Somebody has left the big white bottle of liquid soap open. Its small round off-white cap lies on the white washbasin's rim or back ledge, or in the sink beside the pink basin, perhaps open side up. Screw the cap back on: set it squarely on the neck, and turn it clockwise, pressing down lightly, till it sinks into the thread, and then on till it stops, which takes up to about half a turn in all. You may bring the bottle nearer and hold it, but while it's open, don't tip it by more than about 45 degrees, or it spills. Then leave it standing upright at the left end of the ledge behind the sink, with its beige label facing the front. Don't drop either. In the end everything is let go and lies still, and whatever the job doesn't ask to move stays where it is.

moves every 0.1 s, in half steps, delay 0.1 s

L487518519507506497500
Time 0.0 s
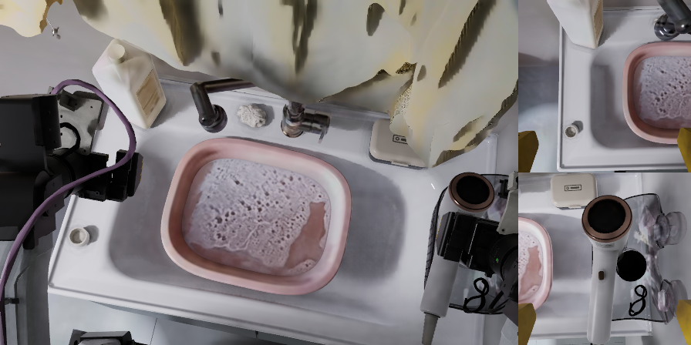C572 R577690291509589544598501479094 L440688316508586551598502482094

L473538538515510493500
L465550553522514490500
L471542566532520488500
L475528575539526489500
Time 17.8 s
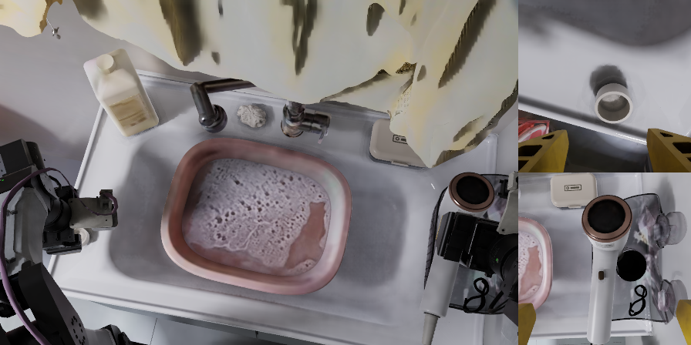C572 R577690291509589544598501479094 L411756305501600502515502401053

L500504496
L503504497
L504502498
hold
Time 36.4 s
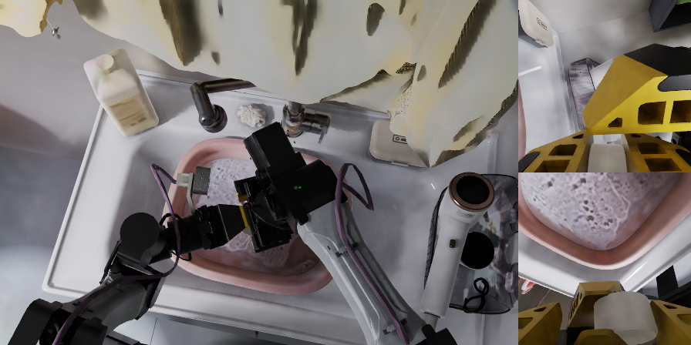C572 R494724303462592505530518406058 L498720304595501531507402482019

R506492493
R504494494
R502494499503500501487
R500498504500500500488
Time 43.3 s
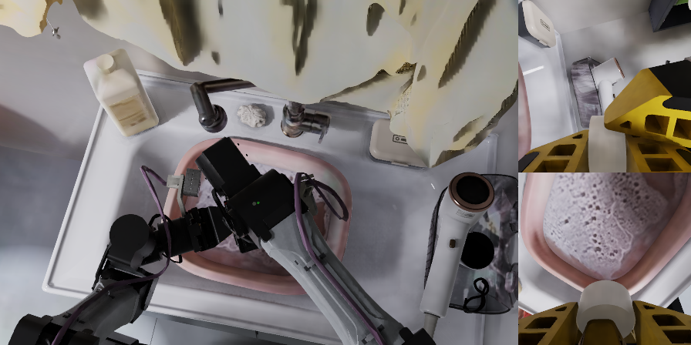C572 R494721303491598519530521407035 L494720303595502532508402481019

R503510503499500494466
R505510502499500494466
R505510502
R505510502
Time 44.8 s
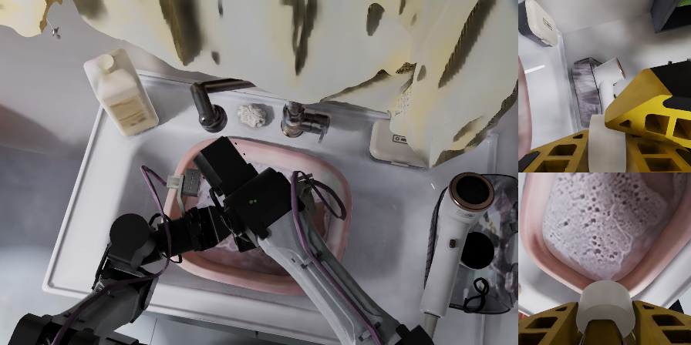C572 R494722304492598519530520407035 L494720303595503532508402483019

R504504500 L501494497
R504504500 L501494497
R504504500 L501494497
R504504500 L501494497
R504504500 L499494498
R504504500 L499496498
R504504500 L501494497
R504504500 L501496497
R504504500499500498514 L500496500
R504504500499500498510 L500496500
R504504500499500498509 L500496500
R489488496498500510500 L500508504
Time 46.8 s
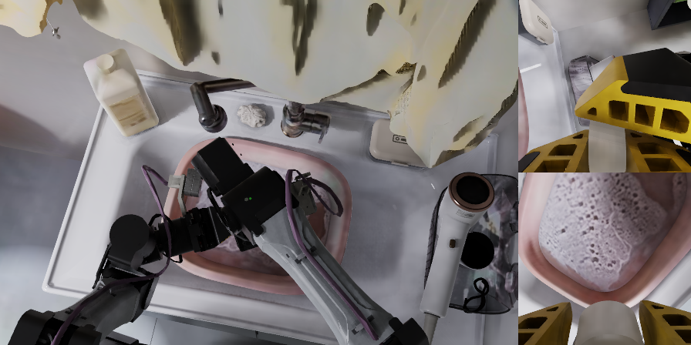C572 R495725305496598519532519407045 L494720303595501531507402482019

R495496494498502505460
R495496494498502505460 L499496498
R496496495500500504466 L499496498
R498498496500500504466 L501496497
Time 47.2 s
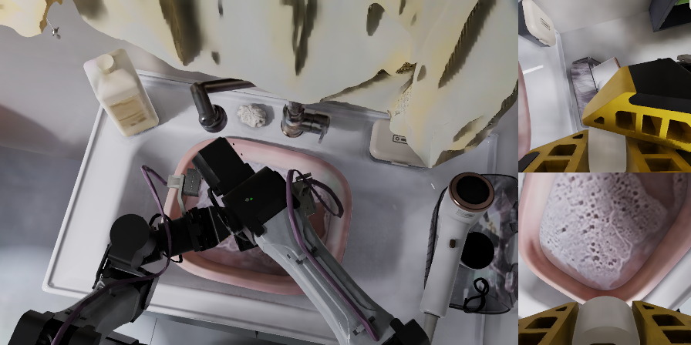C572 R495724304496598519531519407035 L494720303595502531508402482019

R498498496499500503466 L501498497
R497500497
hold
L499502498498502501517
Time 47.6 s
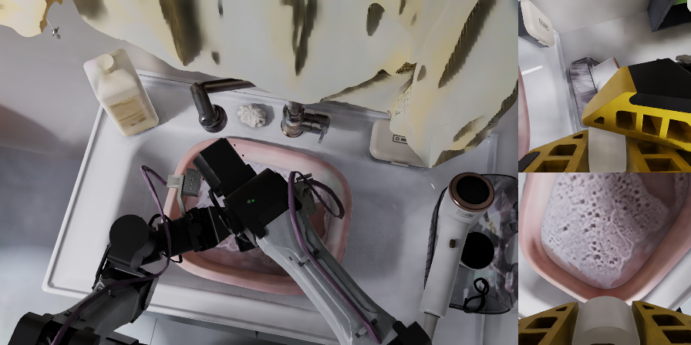C572 R494724304495598520531520407035 L494719303595501531508402481019

L499502498498502501517
L499500498500500500511
L500496500
hold
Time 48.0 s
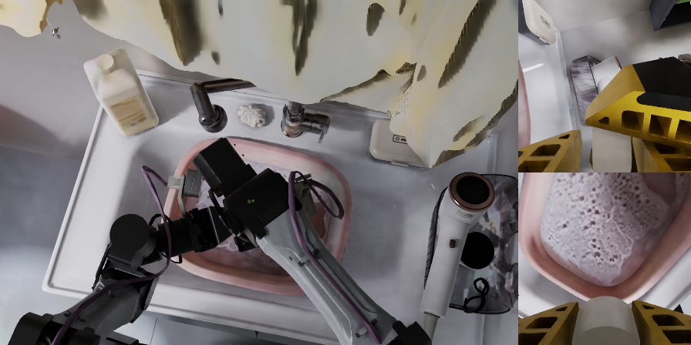C572 R494724304493598519530520407035 L494720303595502531508402482034

hold
L480498496
L460498490
L452502491502498504500
L455508494499498507500
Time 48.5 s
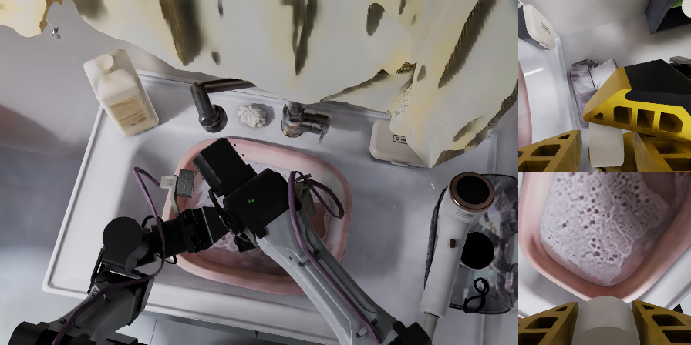C572 R494724304493598519530520407035 L491719303594501534508402480034

L466518502496496515500
L470526511494492520500
R511474504504484500490 L473528523495486527500
R519446503506468499490 L472526535497482532500
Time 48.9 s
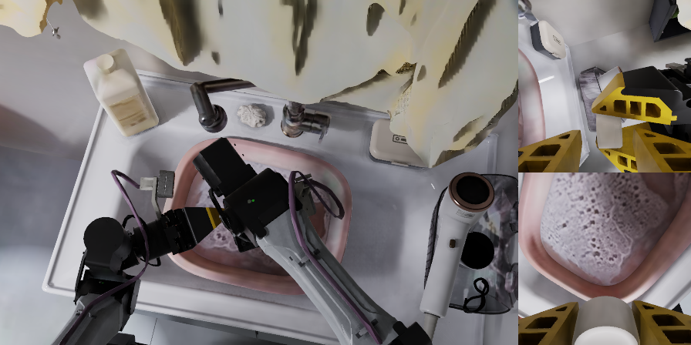C572 R494724304493598519531520407035 L484719304592505539514403479034

R526422499511454500490 L467530543497476537500
R535408495513448501490 L461536549497472541500
R541406484513444501490 L457540550496468544500
R540404477514442498490 L455538551497468547500
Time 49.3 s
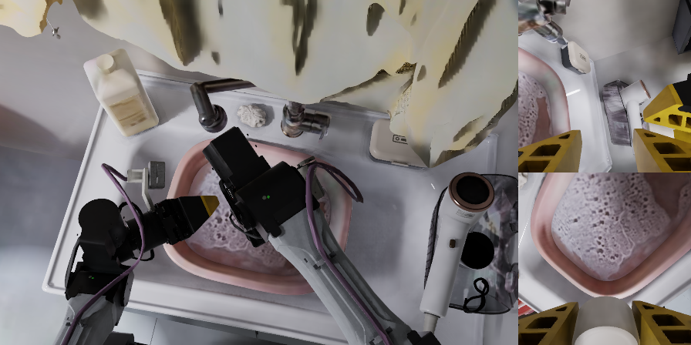C572 R497714305490597522548524415035 L480720310585518549532407479034

R540406473514442498490 L453534552499466547500
R539412469515440495490 L451532553500466548500
R542416466515442495490 L450530554502466548500
R542418461517442494490 L448528554503466549500
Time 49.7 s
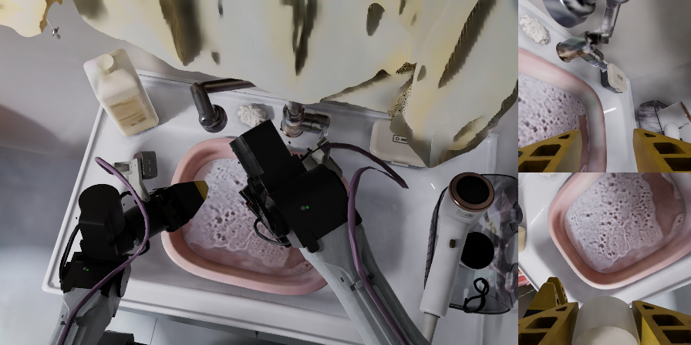C572 R503700304485595526568529433035 L474724318570534563553416486034

R530442469521414484490 L450528555503466549500
R516466477523388472490 L450526555503466549500
R505486487524368461490 L449522556503466549500
R500494496527358457490 L447518557504464549500
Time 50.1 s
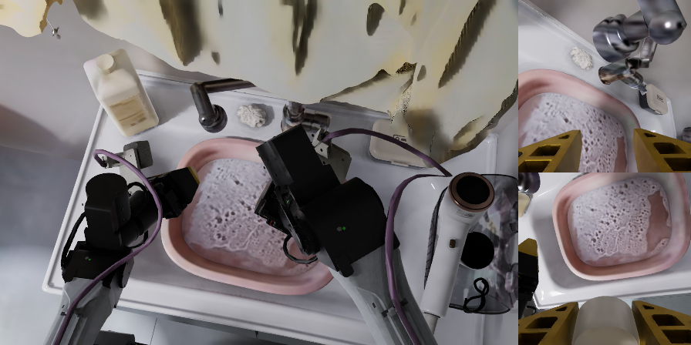C572 R507692300482594528591527468035 L468728325550546573572430495034

R497496499529352456490 L446514560506464548540
R496498502530350456490 L445514558506464548540
R496498502530348456490 L444510561506464548540
R497498503530348456490 L445504562508464547521
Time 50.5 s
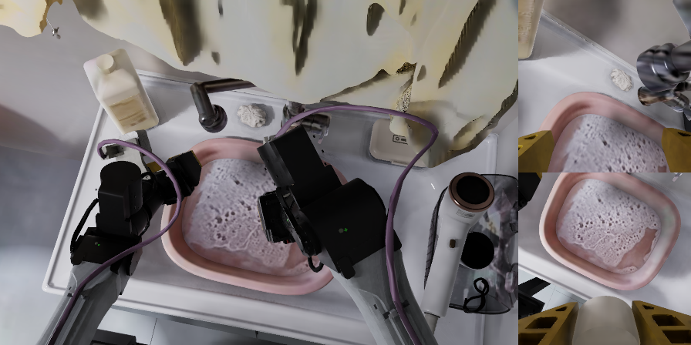C572 R507691300483595526593507536035 L461732332527555579585448507077

R497498503532348455490 L446498564511464548513
R497498503532348455490 L445494562513464547500
R497498503531348453490 L445494562513464547500
R496498502532348455490 L445492562513464547500
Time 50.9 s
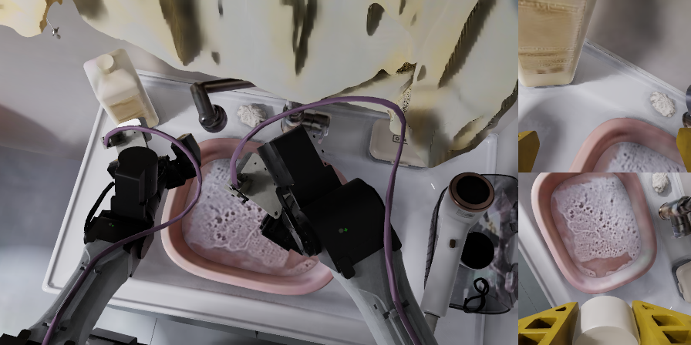C572 R507691300485595526544483588035 L454735340502557582593468520093

R496498502523388468490 L458488548512472536500
R496498502522396470490 L462486541511474534500
R495498502521404473490 L465486538510476531500
R496498502521406473490 L468490541510476531500
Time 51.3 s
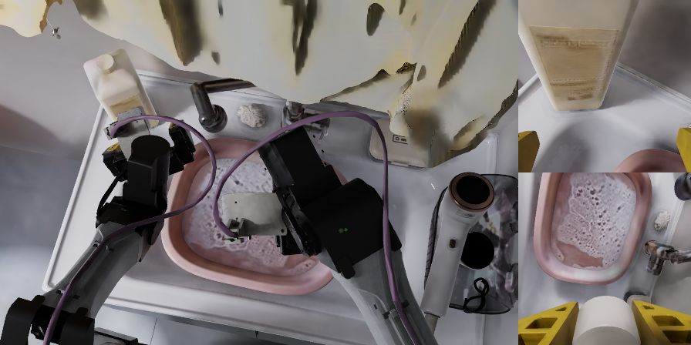C572 R506691299486595527485471594035 L448736346482553583594484531093

R496498502516432482490 L476492530508482523500
R496498502513440485490 L478492525506484519500
R496498502511448486490 L482490523506486517500
R496498502512448488490 L484492527506488517500
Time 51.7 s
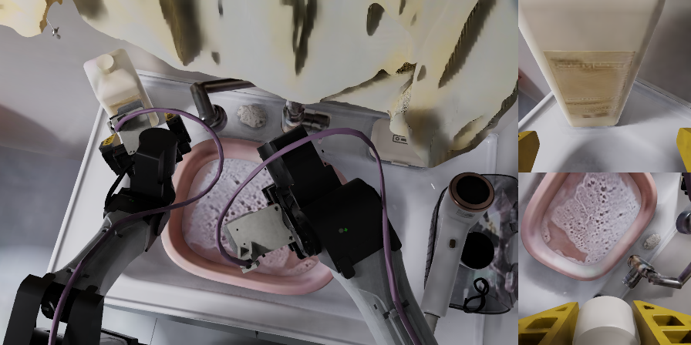C572 R506691299486595528451469581035 L445736350470548582592492538093

R496498502512450488490 L485496524504488518500
R496498502512452488490 L484498523504488518500
R496498502510452489490 L487496524504488518500
R496498502509462491490 L489496520502490514500
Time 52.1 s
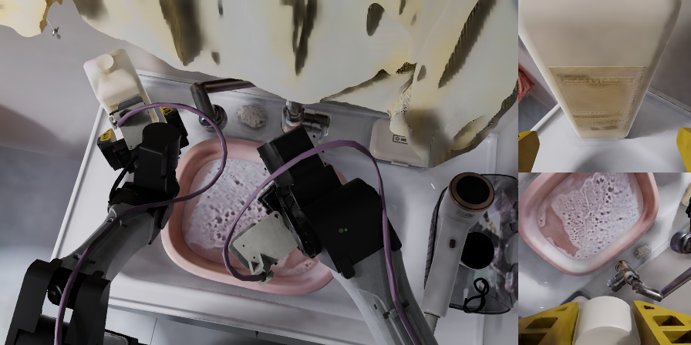C572 R506691299486595529431470566035 L442737353463545581590498543093

R496498502507476497490 L494496516502492510500
R496498502504486500490 L496494511501494508500
R496498502503492501490 L500498509501496506500
R496498502 L501500508
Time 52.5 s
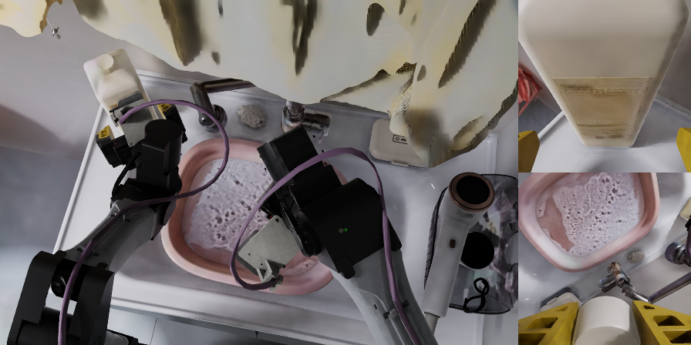C572 R506691299486595529423471556035 L441736354459542581589501545093

R496498502 L501500508
R496498502 L501500506
hold
hold
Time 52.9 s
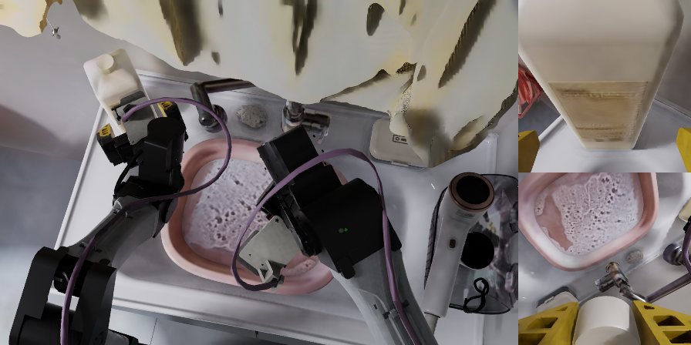C572 R506691299486594529421471555035 L441736355457542580589502546093

hold
hold
hold
hold
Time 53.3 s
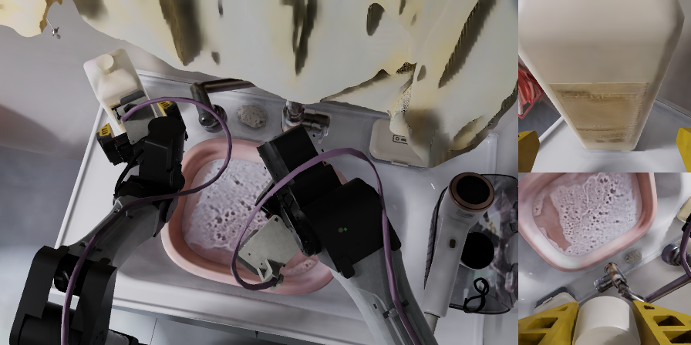C572 R506691299485594529422470554035 L441736355457541580589503546093

hold
hold
hold
hold
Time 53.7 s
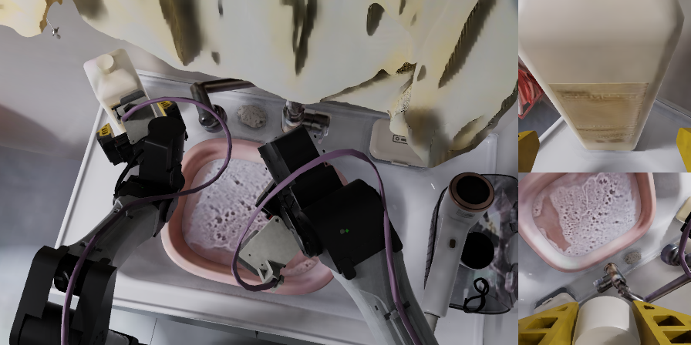C572 R506691299484594530422470554035 L441736355457541580589503546093

hold
L497506512511502504500
L491510524519502509500
L485516529525502513500
L478518525528502514500
L473506528528500514500
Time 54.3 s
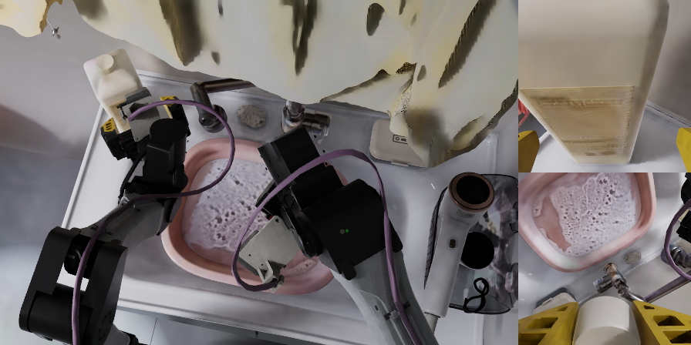C572 R506691299484594530422470554035 L442739359457534584590503544093

L470496531529500511500
L472490535526500508500
L477494537522502505500
L483496541519506503500
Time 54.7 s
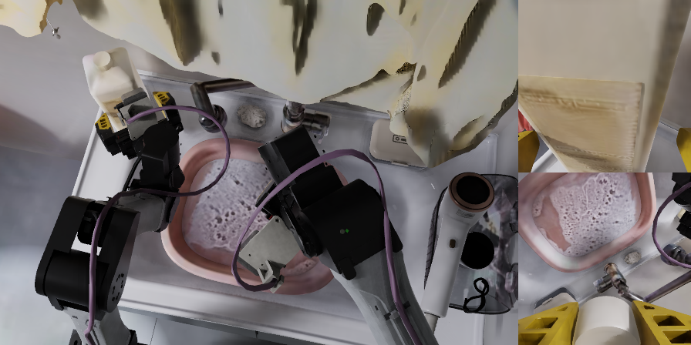C572 R506691299484594530422470554035 L437742363453523585588505547093

L486496546517508503500
L496494535513510501500
L508492523509512500500
L515490513505512498460
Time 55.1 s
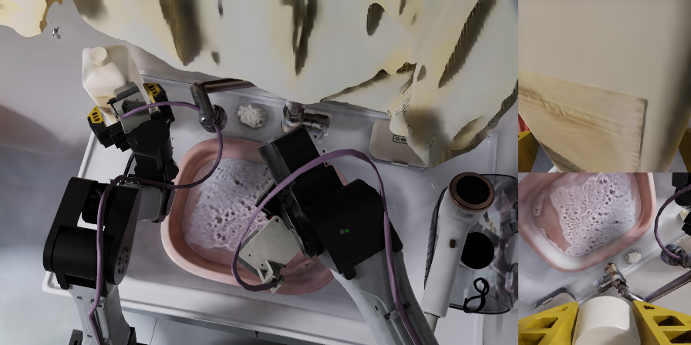C572 R506691299484594530422470554035 L432743368450517585586504550093

L514490511504512498460
L516490510504512498460
L516490510505512498460
L516490510505512498460
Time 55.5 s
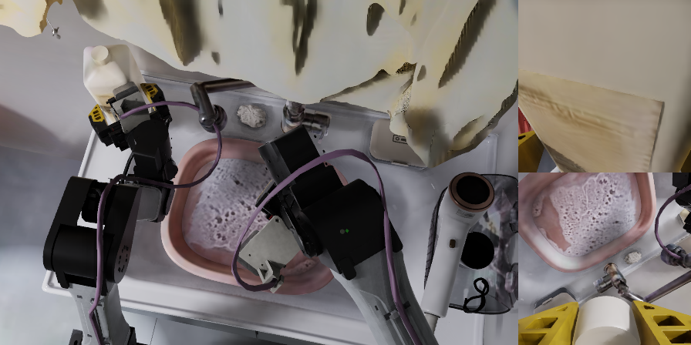C572 R506691299484594530422470554035 L432743368450516585587504550086

L515490509505510498490
L512492508505508498490
L507460506504504498490
L502430504
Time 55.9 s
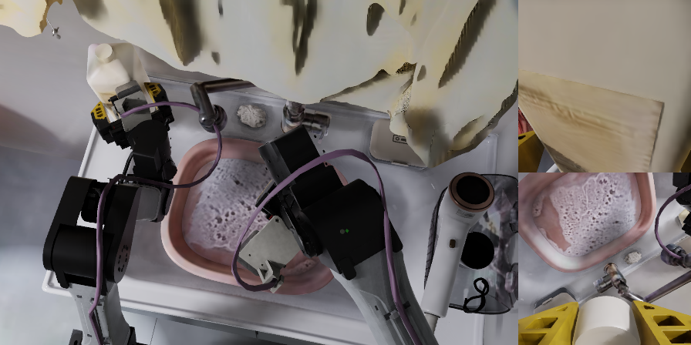C572 R506691299484594530422470554035 L433743369454516587589504546086

L502412495504504498490
L501394487505508498490
L498388472514514498490
L493384459523518496490
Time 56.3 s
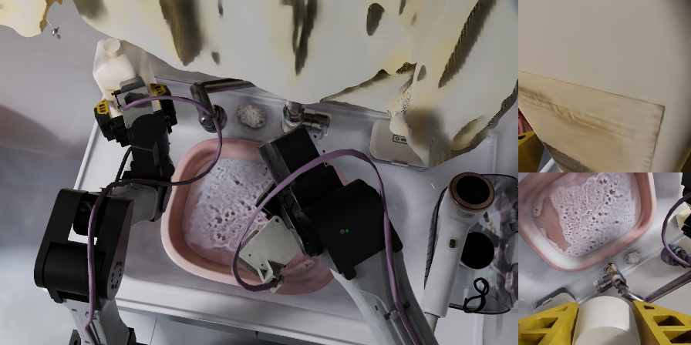C572 R506691299484594530422470554035 L437742368463526589593508537086

L491388447528524494490
L488386444534528493490
L493388442538534492490
L500390443541538493490
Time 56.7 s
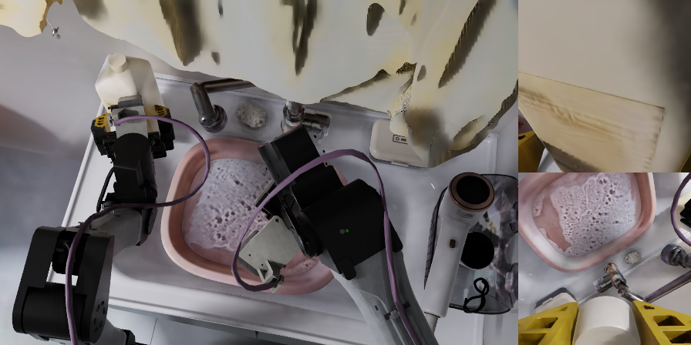C572 R506691299484594530422470554035 L439741357480533592598507518086

L509390443541542493490
L515390445541546493490
L519390445541548494490
L522392446543550494490
